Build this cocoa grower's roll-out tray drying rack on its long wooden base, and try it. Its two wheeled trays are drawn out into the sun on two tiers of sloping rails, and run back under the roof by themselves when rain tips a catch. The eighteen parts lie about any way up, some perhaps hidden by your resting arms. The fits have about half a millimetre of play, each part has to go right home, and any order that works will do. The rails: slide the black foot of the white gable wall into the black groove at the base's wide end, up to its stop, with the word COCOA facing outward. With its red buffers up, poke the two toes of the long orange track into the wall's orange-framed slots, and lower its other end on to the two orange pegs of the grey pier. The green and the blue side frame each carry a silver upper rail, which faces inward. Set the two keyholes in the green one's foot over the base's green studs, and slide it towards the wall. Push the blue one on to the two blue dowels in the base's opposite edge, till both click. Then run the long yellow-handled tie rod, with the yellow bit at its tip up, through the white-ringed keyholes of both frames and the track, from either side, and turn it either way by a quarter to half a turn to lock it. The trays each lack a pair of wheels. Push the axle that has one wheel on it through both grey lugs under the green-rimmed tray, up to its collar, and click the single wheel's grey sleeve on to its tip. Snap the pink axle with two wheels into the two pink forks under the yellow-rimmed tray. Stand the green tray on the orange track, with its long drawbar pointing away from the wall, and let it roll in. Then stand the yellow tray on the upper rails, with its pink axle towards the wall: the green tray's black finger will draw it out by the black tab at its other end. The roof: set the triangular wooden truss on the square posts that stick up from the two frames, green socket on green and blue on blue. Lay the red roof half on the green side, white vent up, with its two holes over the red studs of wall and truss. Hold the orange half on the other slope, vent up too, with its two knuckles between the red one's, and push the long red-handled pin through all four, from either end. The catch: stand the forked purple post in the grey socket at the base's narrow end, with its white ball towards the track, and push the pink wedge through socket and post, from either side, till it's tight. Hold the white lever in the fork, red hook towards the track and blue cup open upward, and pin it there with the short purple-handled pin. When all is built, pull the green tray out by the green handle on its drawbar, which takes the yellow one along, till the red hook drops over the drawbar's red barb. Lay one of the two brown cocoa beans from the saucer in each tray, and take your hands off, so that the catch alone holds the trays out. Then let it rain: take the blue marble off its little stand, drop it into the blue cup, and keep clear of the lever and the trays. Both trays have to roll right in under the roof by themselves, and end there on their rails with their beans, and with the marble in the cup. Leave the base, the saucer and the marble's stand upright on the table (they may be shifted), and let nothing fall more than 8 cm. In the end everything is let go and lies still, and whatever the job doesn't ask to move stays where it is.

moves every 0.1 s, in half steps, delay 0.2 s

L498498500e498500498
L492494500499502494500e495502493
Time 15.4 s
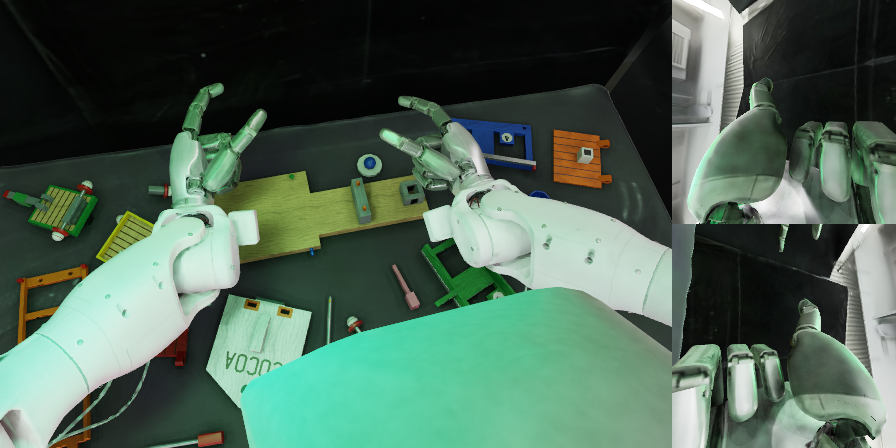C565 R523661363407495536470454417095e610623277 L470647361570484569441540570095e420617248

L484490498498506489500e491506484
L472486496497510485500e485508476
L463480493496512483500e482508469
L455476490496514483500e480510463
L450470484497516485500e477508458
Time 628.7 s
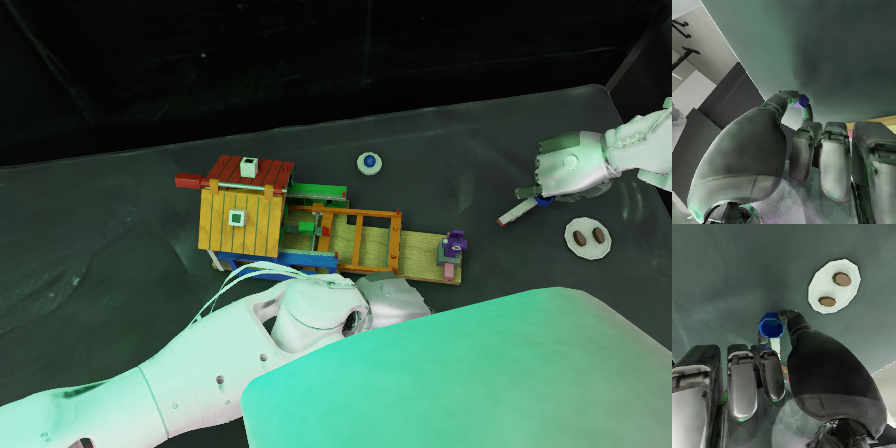C565 R588690351510596528597497477034e610586286 L532693290535590473560501580013e430630247

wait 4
L502498498e500500500
L505498497497498497490e502500500
L508496494493496496490e502502500
L510492490489496493490e502502500
L515488487484494488490e502502498
L520486486482492488490e502504498
L520486484479490485490e502504498
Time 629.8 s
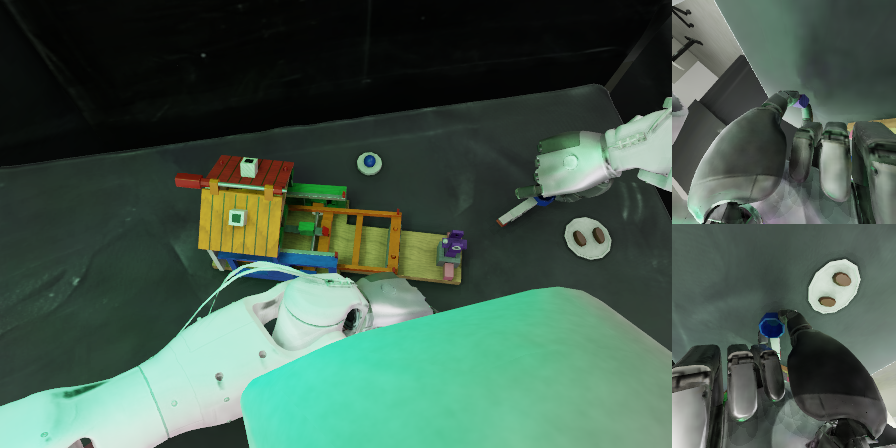C565 R588690351510596528597497477034e610586286 L534691289541585467557505582013e430630247

L522482485475488484490e503504497
L522480485473488484490e503506497
L524476487472486481490e503506497
L525474489468484478490e503504497
L525472491466482480490e503506497
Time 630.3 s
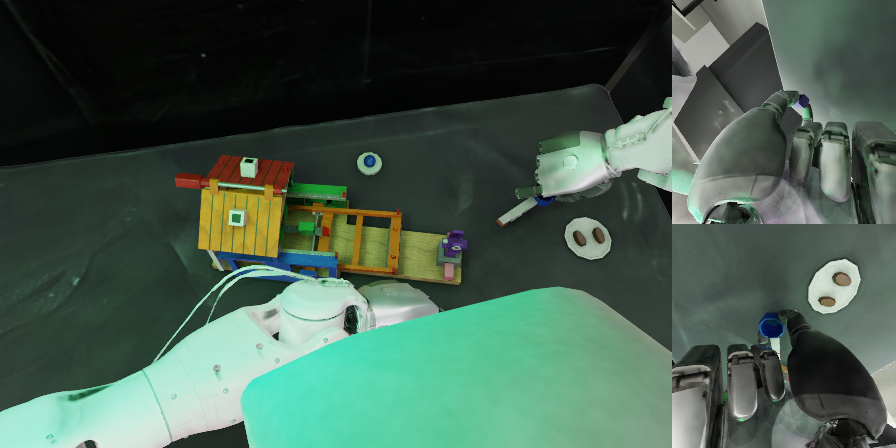C565 R588690351510596528597497477034e610586286 L540687285556570455550515585013e431631247

L524470495464480479490e503506497
L523470499462480477490e503506497
L520470503462480479490e503506497
L517470506460478478490e503506495
L514472511458478478490e503508495
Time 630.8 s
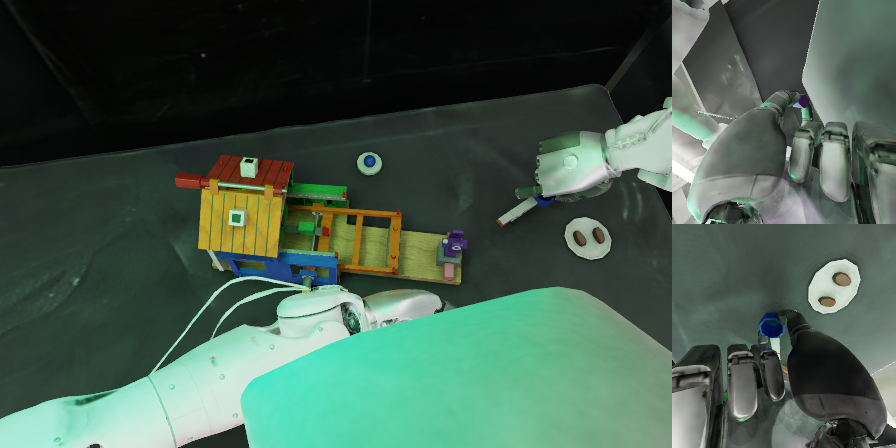C565 R588690351510596528597497477034e610586286 L545679284576540449539535585013e431633246

L511476515455478480490e505508495
L510478519455476480490e503506495
L507482522455476481490e503506495
L505488524455478481490e505506495
L500492525455476481490e505506495
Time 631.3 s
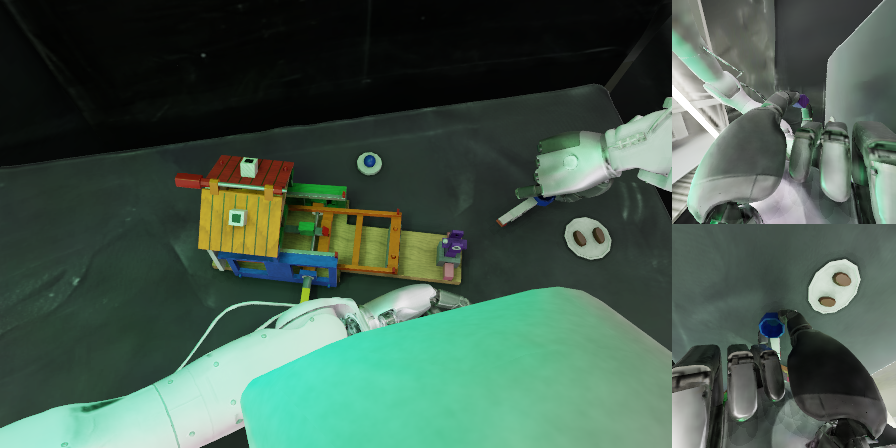C565 R588690351510596528597497477034e610586286 L549671289592500460531563571013e432635244

L499496524453476483490e503506495
L496500526455478483490e503506495
L496504526457480484490e505508495
L495510523456480486490e505506495
L493512521456482486490e503506495
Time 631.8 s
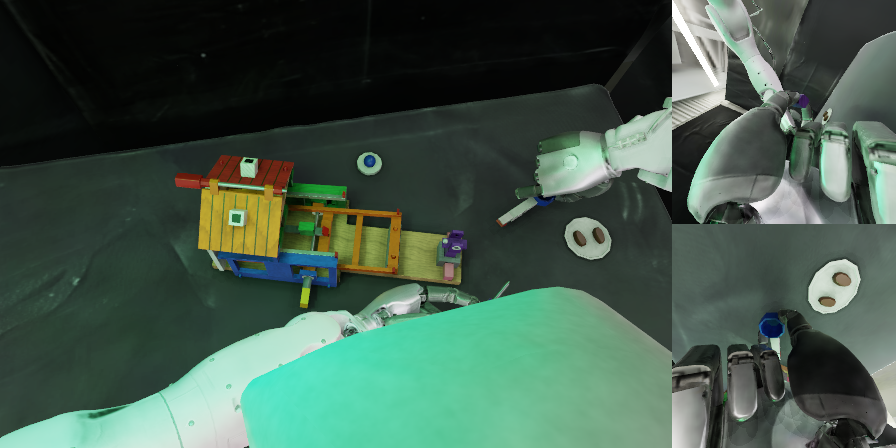C565 R588690351510596528597497477034e610586286 L548670296595474485530582548013e433636243

L494516519458482486490e503506495
L494518517460482487490e503506497
L493520513461484489490e503504497
L491520510463486490490e503504497
L494520509467488490490e503504497
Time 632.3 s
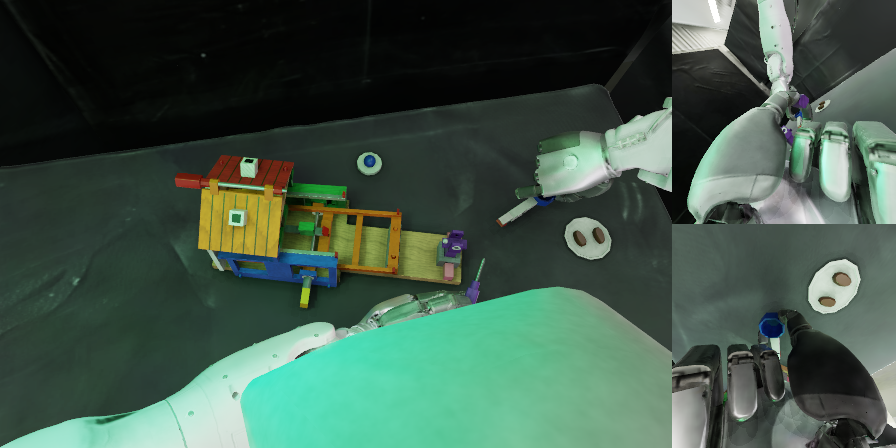C565 R588690351510596528597497477034e610586286 L546674301591462514536591519013e434638242

L494520507471490491490e503504497
L495518505473490492490e503504497
L497516503475492492490e503504497
L498514502481494494490e502504498
L498512500484494496490e500502498
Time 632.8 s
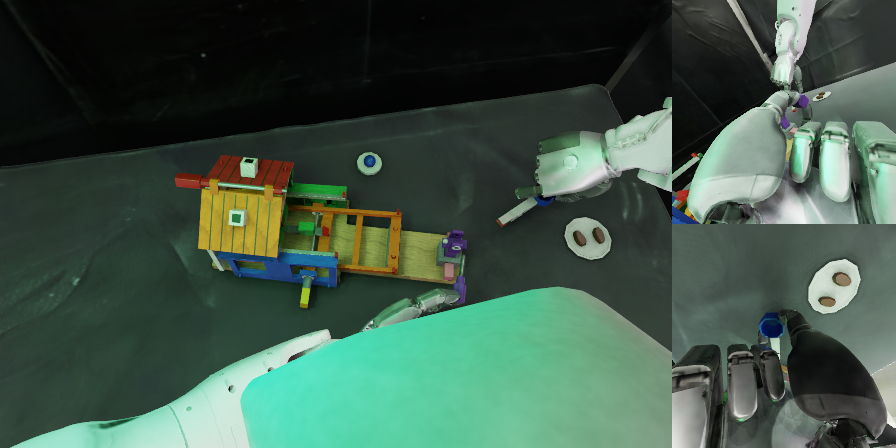C565 R588690351510596528597497477034e610586286 L544679304584461537543590496013e434639241

L498508500488496497490e500502498
L500504500494498499490e500502500
Le500500500
hold
hold
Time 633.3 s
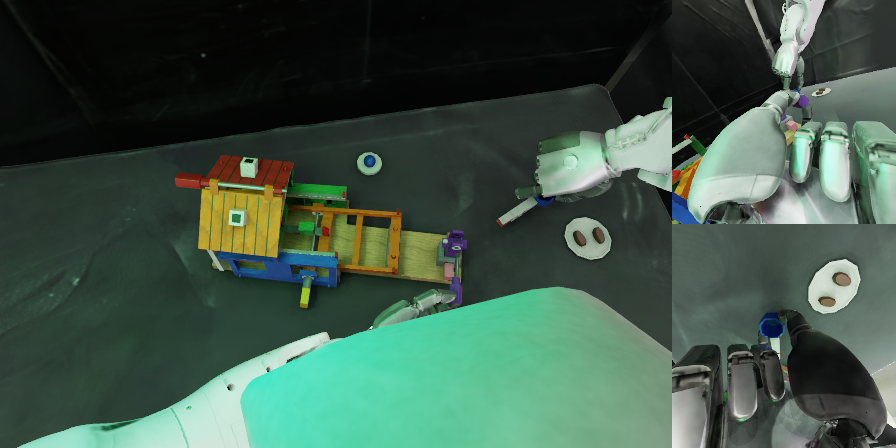C565 R588690351510596528597497477034e610585286 L543681304582463543545588490013e435639241

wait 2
R495492495500504502490
R490482491499508504490
R488476491501510506490
R488474489501510506490
R494482492499508504490
R491486494499510504490
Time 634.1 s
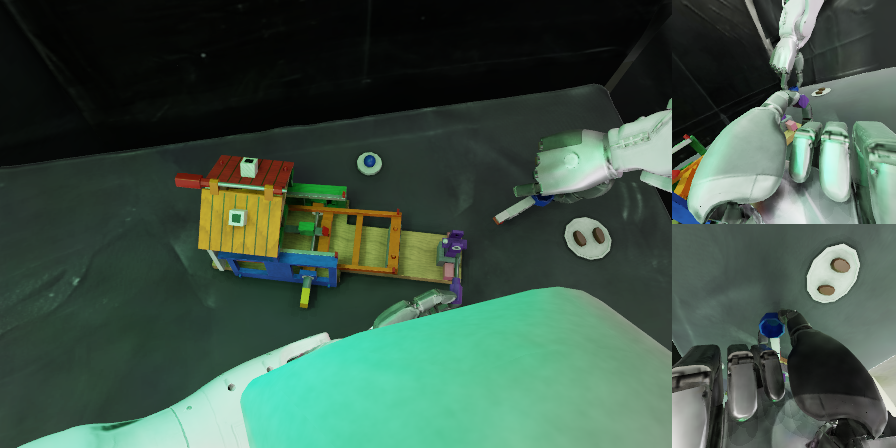C565 R586686349508596527596500472034e613582284 L544681304582463543545588490013e435639241

R486484489499512504490
R485480486501514506490
R485480486501514506490
R489482487499512506490
R486484489499512506490
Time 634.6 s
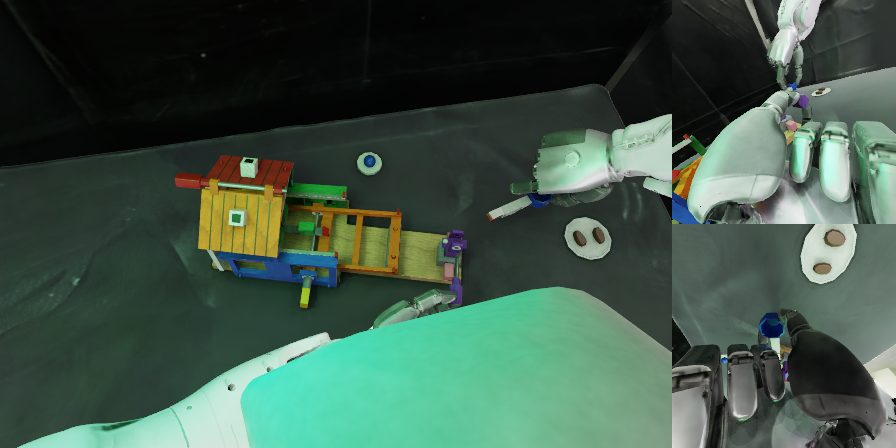C565 R582681347507596526592503462034e616577281 L544681304582463543545588490013e435639241

R485484486499514504490
R483484486499516504490e505478489
R483482486499516504490e505480489
R483484486499512504490
R485484486499512504490
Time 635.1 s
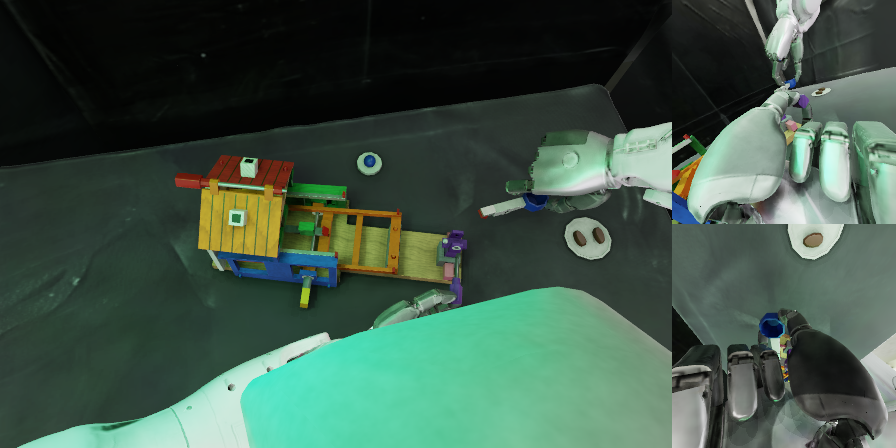C565 R578677343506597524586507450034e619573278 L544681304582463543545588490013e435639241

R483486484498514502490
R481486483498514502490
R481486483500514502490
R483484484500514502490
R488488489498510502490
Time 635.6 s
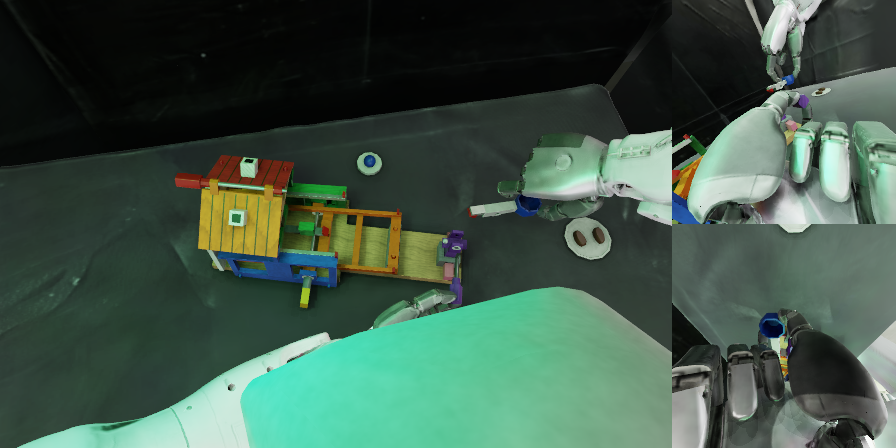C565 R574673339507597521580508440034e621569275 L544681304582463543545588490013e435639241

R486490489498508500490
R483490486500510498490
R481488483500512498490
R481488483498512498490
R481488483498510498490
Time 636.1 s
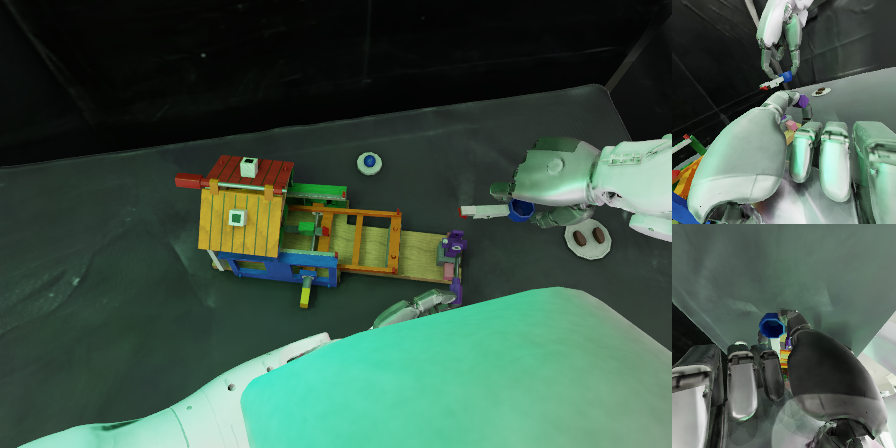C565 R569670334509598520572507431034e622566272 L544681304582463543545588490013e435639241

R479488483500510498490
R484492488500508500490
R486494489498506498490
R485496486499506496490
R483496486501506496490
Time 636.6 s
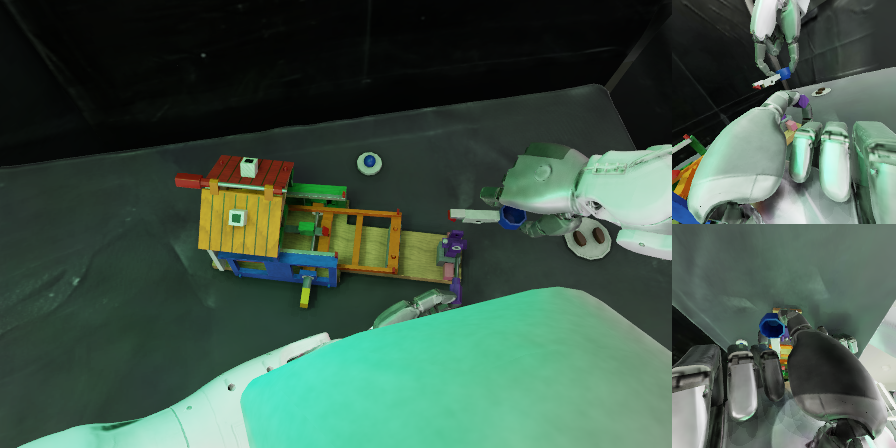C565 R565668331512598518567505426034e622564272 L544681304582463543545588490013e435639241

R485498486501506496490
R486498489499506496490
R488498489
R488498489500504498490
R490498491
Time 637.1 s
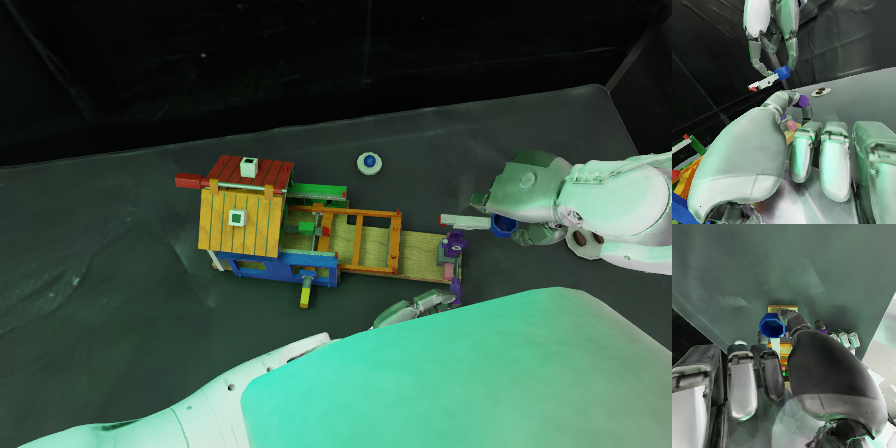C565 R561667327517597517563503422034e620563273 L544681304582463543545588490013e435639241

R492498492500504498490
R494500492
R495504497498502498490
R496508499
R498508500
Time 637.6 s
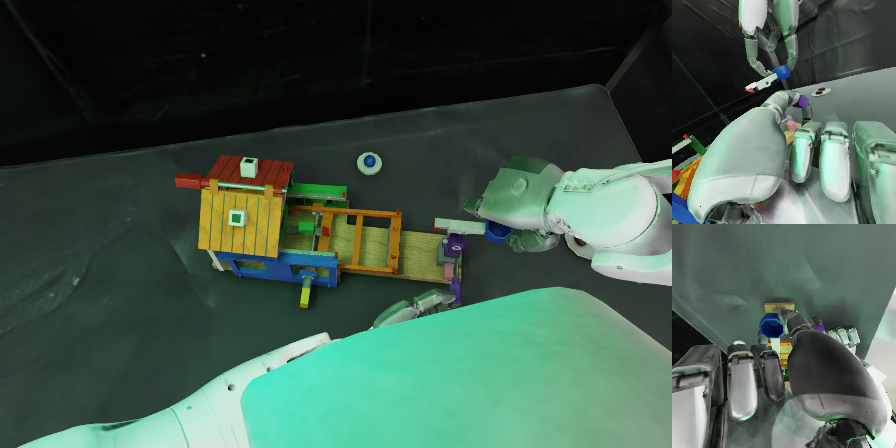C565 R559667325519597516560502420034e619562273 L544681304582463543545588490013e435639241

R500508498
R498506500
R498506500
R498506500
R498508500
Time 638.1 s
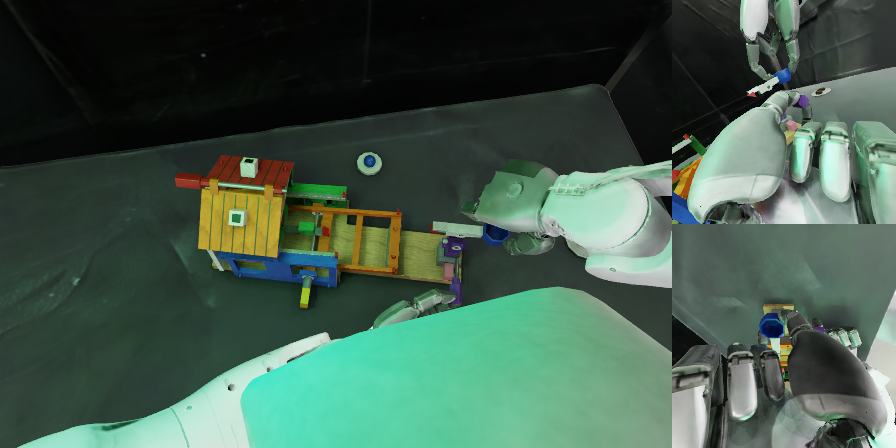C565 R559668325520597516560501420034e618563275 L544681304582463543545588490013e435639241

R498508500
R498506500
R498506500
R498508500
R498504500
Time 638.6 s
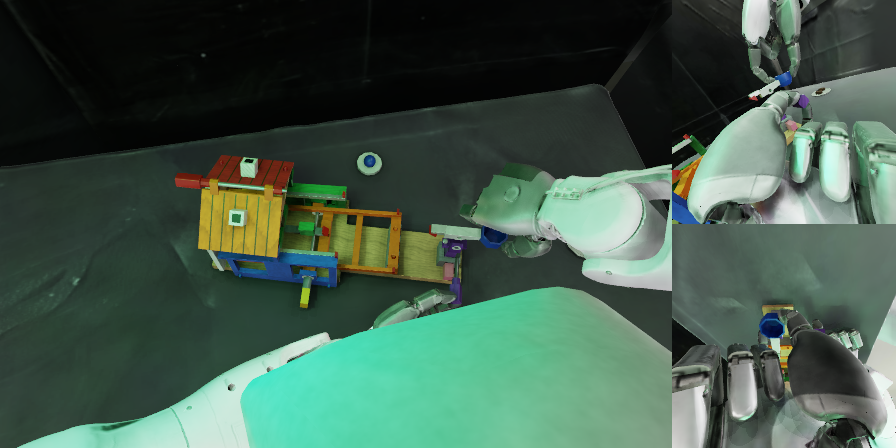C565 R558670325520597516560501420034e617564276 L544681304582463543545588490013e435639241

hold
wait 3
R502502500499500504490
R503502503498500508490
R504504501
R502508500
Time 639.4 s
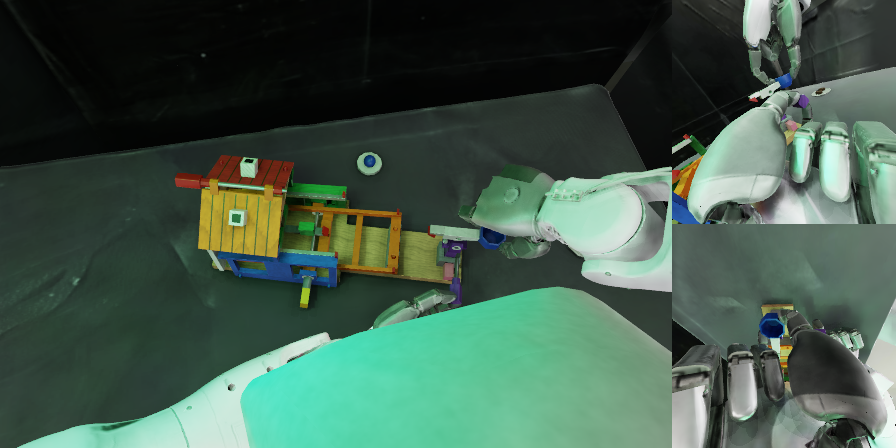C565 R558671325518597515560502420034e618564276 L544681304582463543545588490013e435639241

R500508500
R500504500
R500504500
R500508500
R500508500
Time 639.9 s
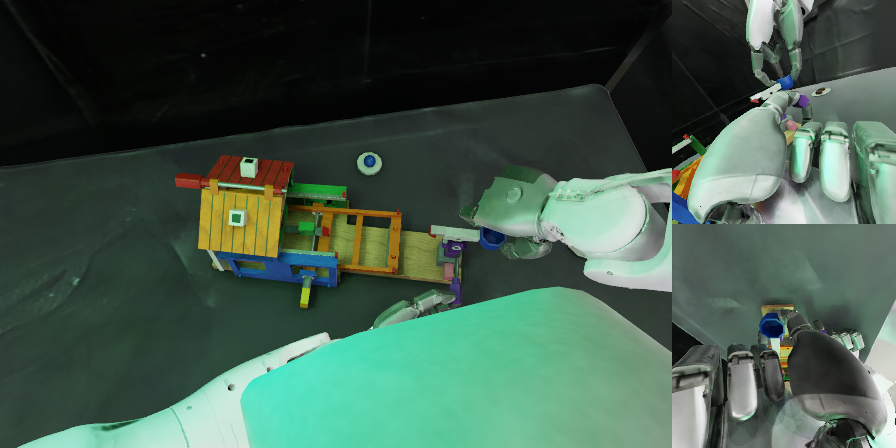C565 R559672325516598515560502420034e618566276 L544681304582463543545588490013e435639241

R500504500
R500504500
R500508500
R500508500
R500504500
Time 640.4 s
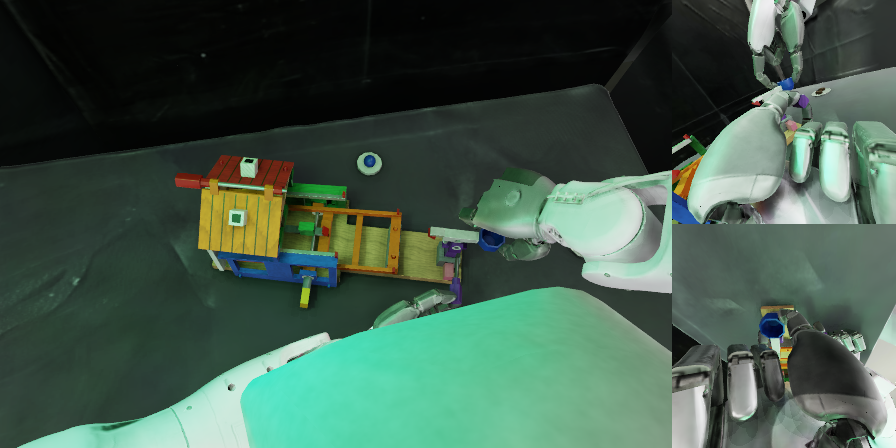C565 R559674325516598515560502420034e618566277 L544681304582463543545588490013e435639241

hold
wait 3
R500504500
R500506500
R500508500
R500508500
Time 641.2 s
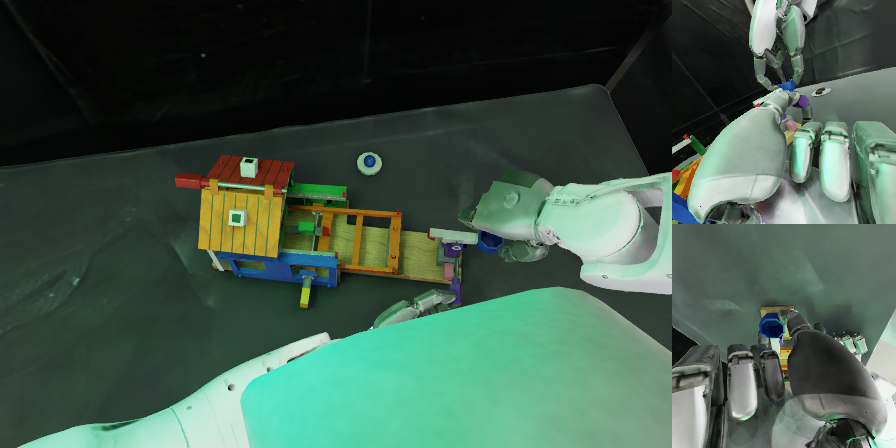C565 R559675325516598515560502420034e617567277 L544681304582463543545588490013e435639241

R502506498
hold
hold
hold
hold
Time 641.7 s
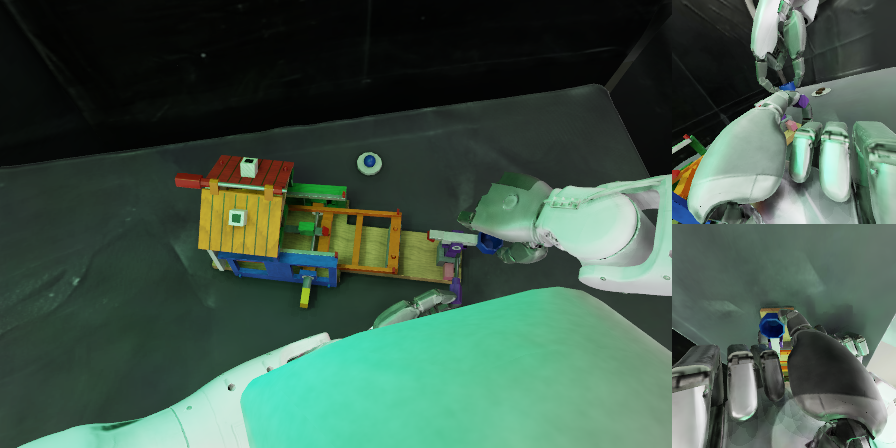C565 R559676325516598515560502420034e617568278 L544681304582463543545588490013e435639241

L502500502502498498490
L501502504504496499490
L501502506504496499490
L503500507504494499490
L503500507506494499490
L501502504
hold
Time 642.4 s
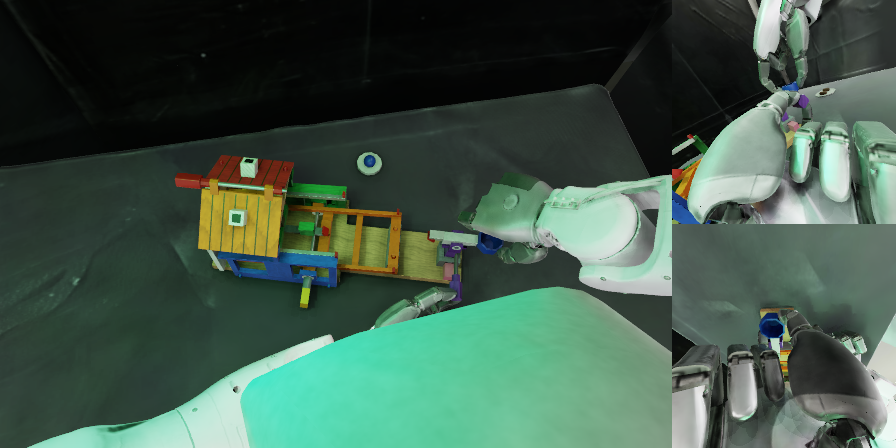C565 R559676325516598515560502420034e617568278 L544681305581461544546588494013e436640241

hold
hold
L500500500498500500490
L500500498496502501490
L500500502
L501500506
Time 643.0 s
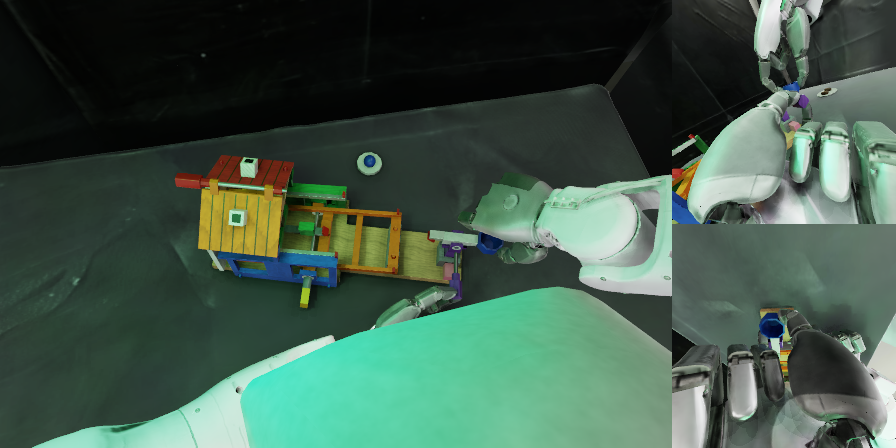C565 R559676325516598515560502420034e617568278 L544681306580461545546589495013e437640241

L501500504
L501498504
L501498506
L501500506
L501500506
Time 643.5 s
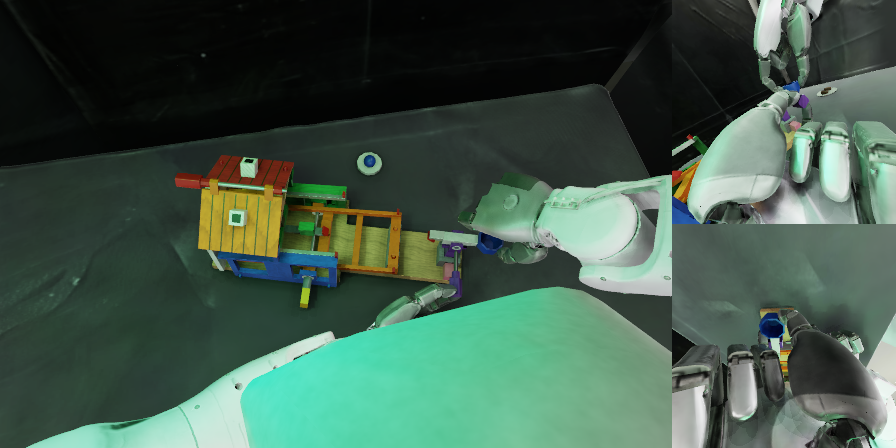C565 R559676325516598515560502420034e617568278 L544681307581461545546589494013e437640241

L503500507
L503498505
hold
hold
hold
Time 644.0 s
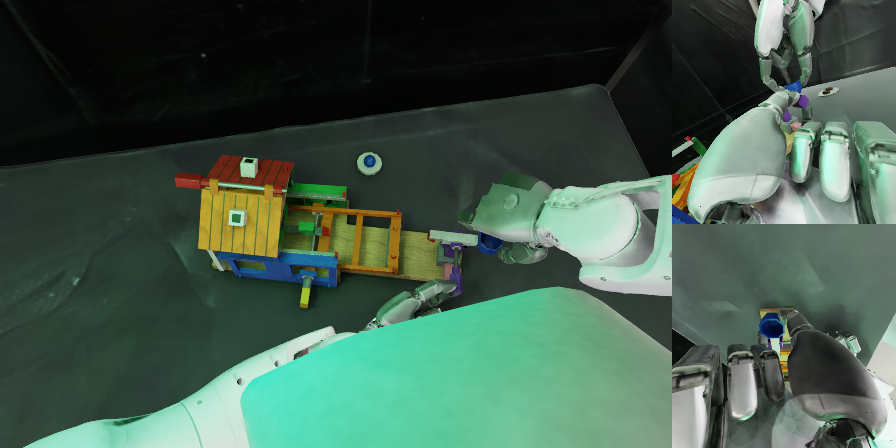C565 R559676325516598515560502420034e617568278 L544681308581461545546589494013e438640242

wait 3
L500500502
L501500506
L500500508
L501500506
L501500506
L501498506
L501498506
L501500506
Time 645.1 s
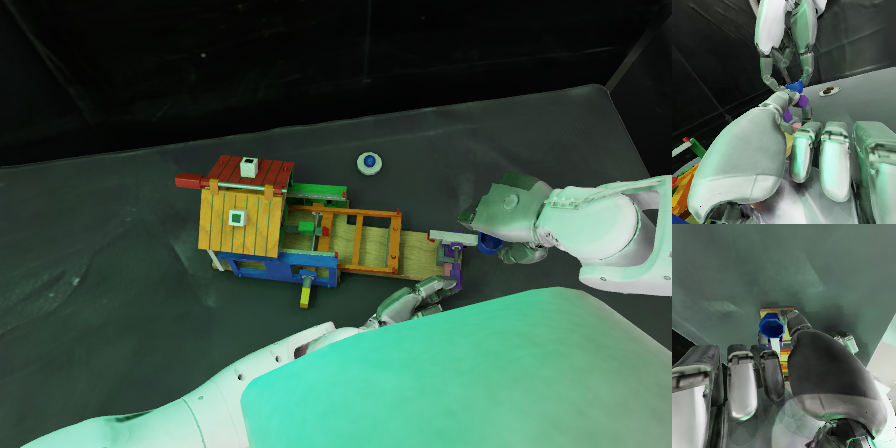C565 R559676325516598515560502420034e617568278 L545681310581462545546589493013e438640243

L501500504
hold
hold
hold
R500500500500500500514
R500500500500500500506
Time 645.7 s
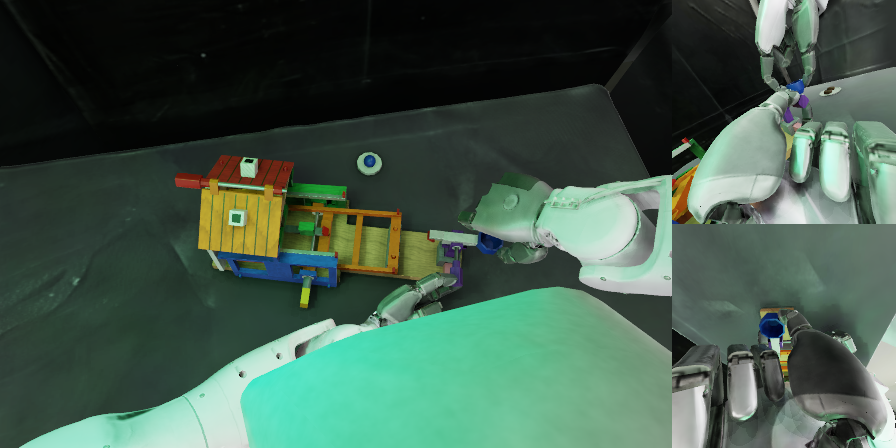C565 R559676325516598515560502420034e617568278 L545681311581462545546589494013e439640243

hold
hold
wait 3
R502500500500500500511
R506500501500500498511
R504500501500500498506
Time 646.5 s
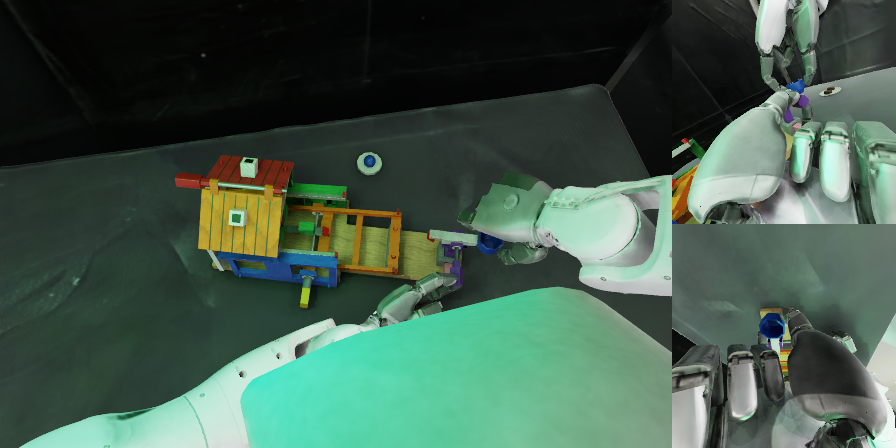C565 R559676325516598515560502420039e617568278 L545681311581462545546589494013e439640243

hold
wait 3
L501500504
L500500508
L502500511
L502500509
